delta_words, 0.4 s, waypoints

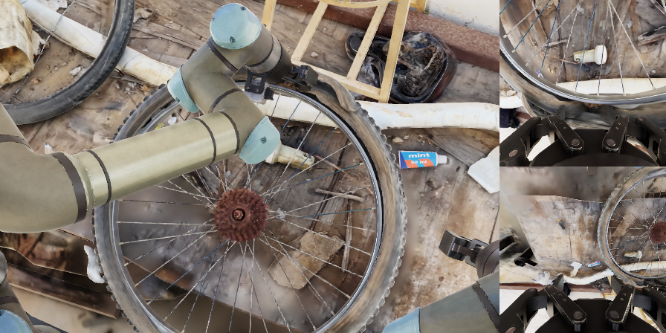R 340 771 261, 22 86 45, -92 3 39, 87. L 89 997 722, 38 88 28, -88 25 40, 81. Camera 1218, 0 89 46, 100 0 0

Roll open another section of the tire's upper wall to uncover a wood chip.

L left 6 down 10 away 5 tipaway 5 cw 1 tipleft 14 open 1
